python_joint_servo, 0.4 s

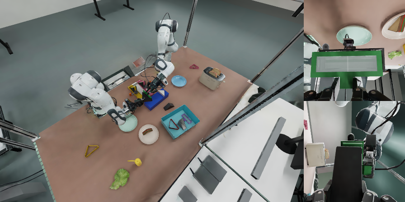R joints -12 23 25 -157 113 82 92, 339 -170 234, 23 92 30, 0 -31 95, 45. L joints -78 14 23 -115 -102 144 -63, 334 -127 294, -5 -87 -49, 100 -5 -2, 22. Camera 871 -572 1204, -40 38 -83, 68 73 0
right.servo_j([-0.218, 0.402, 0.436, -2.743, 1.977, 1.428, 1.597])
right.gripper.move(0.045)
left.servo_j([-1.370, 0.247, 0.405, -2.013, -1.785, 2.509, -1.099])
left.gripper.move(0.022)

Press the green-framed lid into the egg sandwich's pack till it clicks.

right.servo_j([-0.218, 0.403, 0.437, -2.743, 1.973, 1.429, 1.596])
right.gripper.move(0.005)
left.servo_j([-1.365, 0.256, 0.411, -2.003, -1.780, 2.497, -1.106])
left.gripper.move(0.000)
